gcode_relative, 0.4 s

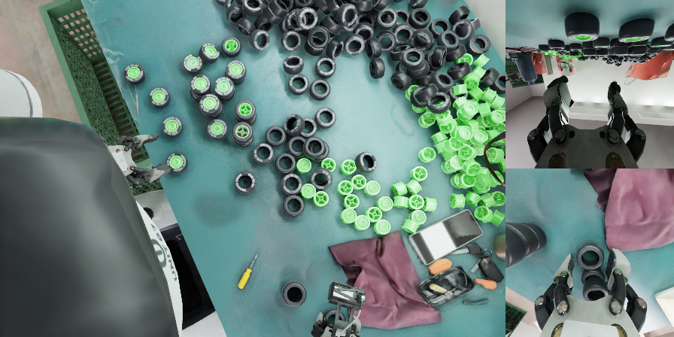R 330 -254 23, 23 26 -94, 77 -64 1, 61. L 137 237 102, 92 -8 -38, 9 100 0, 67. Camera 227 -46 1029, 8 18 -98, 91 -43 0

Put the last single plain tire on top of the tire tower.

T1 G91 G1 X0.0 Y0.0 Z-4.0 A0.0 B0.0 C0.0 S11.4
T2 G91 G1 X0.0 Y0.0 Z0.0 A0.0 B0.0 C0.0 S67.3
